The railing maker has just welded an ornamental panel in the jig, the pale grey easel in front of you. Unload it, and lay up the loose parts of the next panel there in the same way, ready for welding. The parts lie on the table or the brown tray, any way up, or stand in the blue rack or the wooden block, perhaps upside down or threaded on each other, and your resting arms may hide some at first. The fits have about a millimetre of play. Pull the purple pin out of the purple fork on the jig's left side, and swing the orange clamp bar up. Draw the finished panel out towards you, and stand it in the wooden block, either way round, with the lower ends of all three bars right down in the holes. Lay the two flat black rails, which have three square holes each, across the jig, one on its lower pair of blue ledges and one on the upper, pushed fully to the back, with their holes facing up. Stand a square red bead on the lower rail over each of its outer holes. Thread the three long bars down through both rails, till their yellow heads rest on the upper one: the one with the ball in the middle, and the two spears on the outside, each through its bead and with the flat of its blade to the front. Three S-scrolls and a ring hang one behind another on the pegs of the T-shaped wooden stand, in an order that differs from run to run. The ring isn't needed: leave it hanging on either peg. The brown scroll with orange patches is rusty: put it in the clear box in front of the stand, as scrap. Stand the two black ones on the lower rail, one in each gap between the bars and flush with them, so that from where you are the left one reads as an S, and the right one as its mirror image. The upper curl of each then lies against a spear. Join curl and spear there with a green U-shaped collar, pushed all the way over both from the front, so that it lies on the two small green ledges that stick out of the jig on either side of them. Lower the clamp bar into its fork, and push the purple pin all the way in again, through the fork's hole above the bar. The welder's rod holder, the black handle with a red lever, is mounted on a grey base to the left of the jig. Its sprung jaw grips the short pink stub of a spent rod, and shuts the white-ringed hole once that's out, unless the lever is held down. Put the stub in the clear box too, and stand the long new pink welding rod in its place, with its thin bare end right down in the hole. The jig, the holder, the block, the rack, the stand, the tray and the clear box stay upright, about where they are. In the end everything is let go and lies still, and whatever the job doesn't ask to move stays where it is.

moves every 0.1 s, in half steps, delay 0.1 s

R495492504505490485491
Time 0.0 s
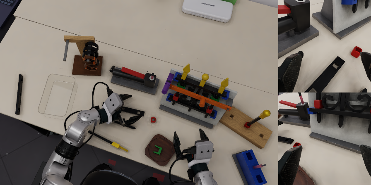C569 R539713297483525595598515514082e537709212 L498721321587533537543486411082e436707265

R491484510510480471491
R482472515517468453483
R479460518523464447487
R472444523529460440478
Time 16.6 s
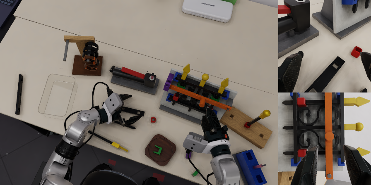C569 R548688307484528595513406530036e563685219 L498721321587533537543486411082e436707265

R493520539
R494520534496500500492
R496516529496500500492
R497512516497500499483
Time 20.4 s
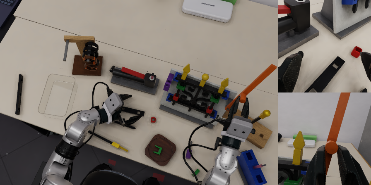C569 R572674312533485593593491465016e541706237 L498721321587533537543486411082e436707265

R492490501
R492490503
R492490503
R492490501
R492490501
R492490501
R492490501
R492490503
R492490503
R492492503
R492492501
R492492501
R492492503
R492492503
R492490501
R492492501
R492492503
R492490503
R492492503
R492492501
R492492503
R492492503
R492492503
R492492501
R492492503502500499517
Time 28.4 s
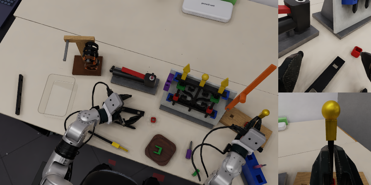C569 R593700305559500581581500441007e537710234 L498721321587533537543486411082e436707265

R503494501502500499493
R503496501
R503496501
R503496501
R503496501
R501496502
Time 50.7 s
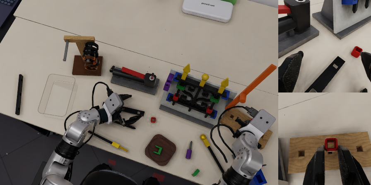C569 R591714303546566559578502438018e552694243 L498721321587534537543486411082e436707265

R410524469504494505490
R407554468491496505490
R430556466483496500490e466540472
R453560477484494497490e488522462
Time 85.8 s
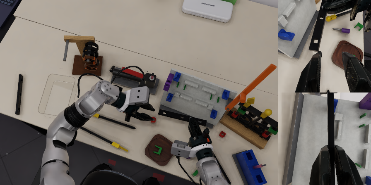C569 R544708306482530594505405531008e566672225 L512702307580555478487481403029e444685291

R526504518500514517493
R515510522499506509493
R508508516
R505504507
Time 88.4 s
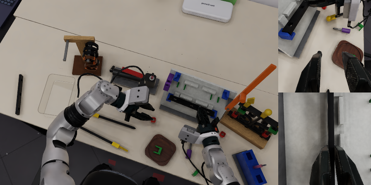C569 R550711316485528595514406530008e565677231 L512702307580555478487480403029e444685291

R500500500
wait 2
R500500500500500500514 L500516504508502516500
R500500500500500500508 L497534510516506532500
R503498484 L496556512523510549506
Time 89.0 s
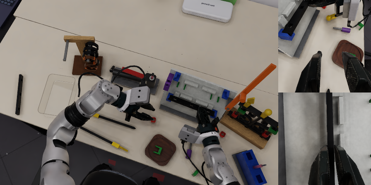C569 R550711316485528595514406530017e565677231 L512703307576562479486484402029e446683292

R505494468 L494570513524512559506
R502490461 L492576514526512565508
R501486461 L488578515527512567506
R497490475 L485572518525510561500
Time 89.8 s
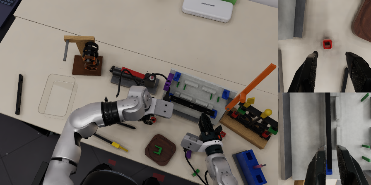C569 R551709309485528595514406530015e566673226 L510721310526596492477498403040e463673294

R501502497 L498502507
R501502497 L500500506
R500502496 L500500504
R501502497 L500500504
L500500504
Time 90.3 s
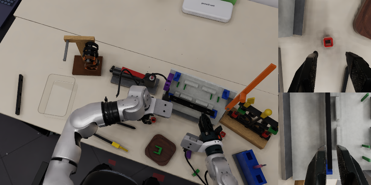C569 R551709309485528595514406530015e566673226 L510721310526596492477498403040e463673294

L500500504
L500500504
hold
L503516503500492500500
L505530502500486500500
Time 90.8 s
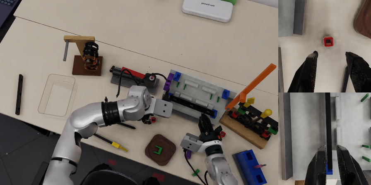C569 R551709309485528595514406530015e566673226 L510722310525596493478498403040e463674294

L503530503500486500500
L503526503500488500500
L505524502500490500500
L504524500497490499500
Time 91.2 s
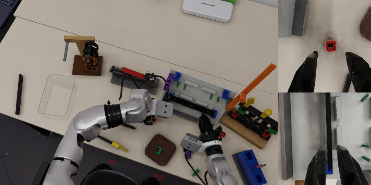C569 R551709309485528595514406530015e566673226 L511726311526597495485499401040e465676293

L503520501497490499500
L500514500498494501500
L502514499
L502518499
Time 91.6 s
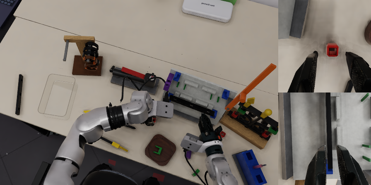C569 R551709309485528595514406530015e566673226 L512729311526597495489498401040e466678292

L504520499
L501514497
L501508497
L499504498499500498469
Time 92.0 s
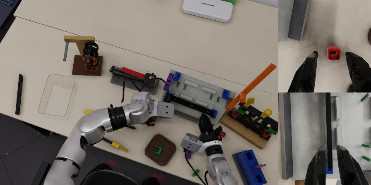C569 R551709309485528595514406530015e566673226 L512731311526597496489498401040e467679292

L499504498500500500469
L500504496500502500482
L500504496500502500492
L500502496500502500492
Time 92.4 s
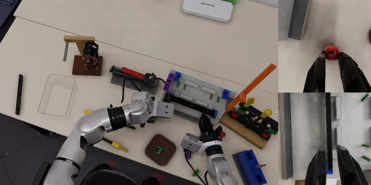C569 R551709309485528595514406530015e566673226 L512731311526597496489499401017e467679292

L500502496498500501492
L499504496
L499504498
hold
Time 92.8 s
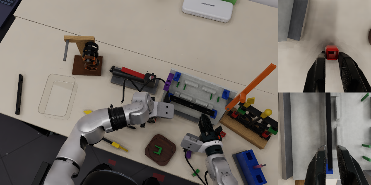C569 R551709309485528595514406530015e566673226 L512731311526597496489499401017e467679292

hold
L499502498
hold
L499502498
L499502498
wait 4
L499482498
L499460498
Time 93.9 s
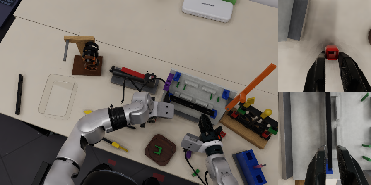C569 R551709309485528595514406530015e566673226 L512731311525597496490499401017e466679292

R469496497496490512500 L499462496490496485490
R435490492493480526500 L499474492483494470490
R397484487488468543517 L501486491472490453490
R376478486487462552517 L507486491468488443490
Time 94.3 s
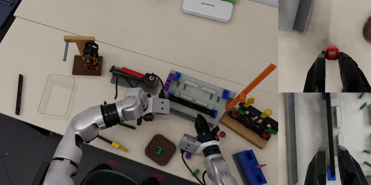C569 R543708308474529592523409535022e566674226 L510727311537592489494491401017e460681292

R378476488489462551511 L511478494466484432490
R386478487490464547500 L513466495466480425490
R430486490493478528500 L530428502474476418490
R466490494497488514500 L543394507484470416490
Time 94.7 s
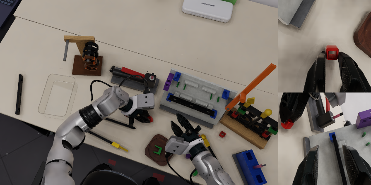C569 R525705306450524583539420546033e566675228 L510726310571567480501470405017e449690289

R486494497500494504500 L543396518482468422490
R489496500 L536412523474468429490
R492496501 L524432523473468439490
R494496500 L513442517477466449490
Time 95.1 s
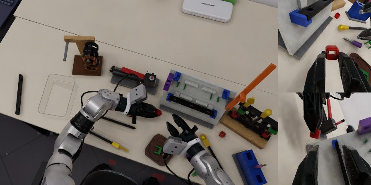C569 R524705306449524583539421547033e566676228 L517712313595530491505456411017e447697283

R492496501 L505458509488478468490
R492496501 L503466503496492482490
R492496501 L502482499500500494490
R494496500 L504488492
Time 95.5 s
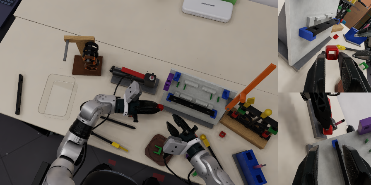C569 R524705306449524583539421547033e566676228 L518708315598518500509450414017e447701279

R494496500 L504490492
R492496501 L504490492
R494496500 L504490492
R494496500 L504490492
R492496501 L504490492
R492496501 L502492495
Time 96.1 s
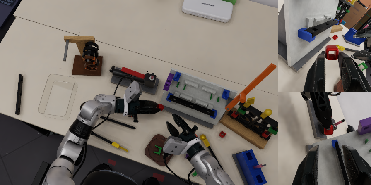C569 R524705306449524583539421547033e566676228 L518707314599517500508450414017e447701279

R494498500 L501496497
R493498498
R491496499
R491496499
R491496499
R491496499
R491496499
R493496498
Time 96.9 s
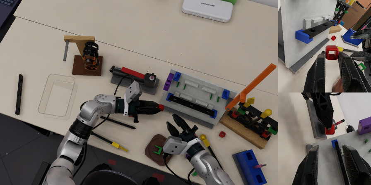C569 R524705306449524582539421547033e566676229 L518707314599516499507450414017e447701279

R494498500
R496498500
R496498500
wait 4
R492502512
R487506522
R487510528
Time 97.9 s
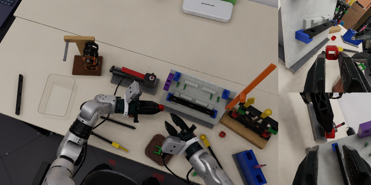C569 R521704307447522582539421547033e565677230 L518707314599516499507450414017e447701279

R490516525
R493514515
R495510515
R494508513
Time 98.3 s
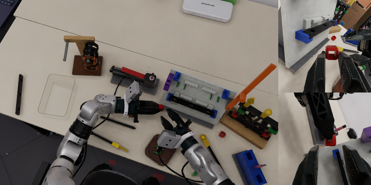C569 R519705311447523582540422548033e564680234 L518707314599516499507450414017e447701279

R493508515
R496508512
R496506512
R496506512
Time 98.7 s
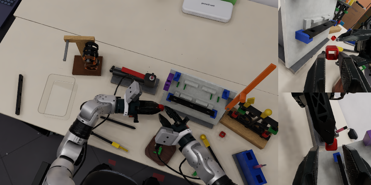C569 R518706313447523582540422548033e563681236 L518707314599516499507450414017e447701279

R495506510
R498506507
R501504504
R501502502502500499474
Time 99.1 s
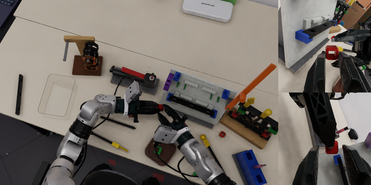C569 R517707314448523582540422548033e563682237 L518707314599516499507450414017e447701279

R500500500502500499474
R498500501502500499487
R497500499500500500491
R497500499500500500491
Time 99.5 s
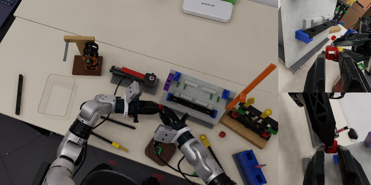C569 R517707314448523582540422548018e563682237 L518707314599516499507450414017e447701279

R497500499500500500491
hold
hold
L500500500500500500514
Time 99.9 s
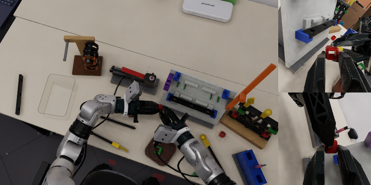C569 R517706314448523582540422548018e563682237 L518707314599516499507450414017e447701279

L500500500500500500513
L500500500500500500509
hold
hold
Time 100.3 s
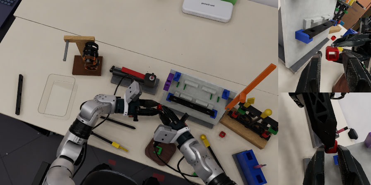C569 R517706314448523582540422548018e563682237 L518707314599516499507450414029e447701279

hold
L483498500
L464496501
L452492498
L450494497
R504500500499494481490 L469496497
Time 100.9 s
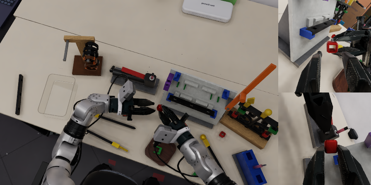C569 R517706314448523582540422548018e563681238 L511706314599516499507451413029e443701279

R507498502497490463490 L488498496
R510498503496484442490
R513498501494482432490 L497504499
R518502502492480422490 L497504499
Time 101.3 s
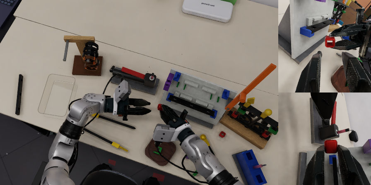C569 R518705315449539577512415551018e563676240 L510705314599516499507451413029e441700278

R520502503493480417490 L497506499
R523502504492480415490 L496504500
R525502504492480415490 L496506501
R525502505491482414490 L497506499
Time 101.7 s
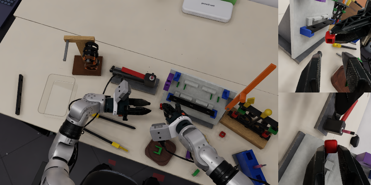C569 R520704315464564568462424552018e562667246 L510705314599516499507451413029e441700278

R530500506493482413490 L497506499
R533498507493482413490 L498506501
R535496508493482413490 L496506501
R535496508495484417490 L496506501
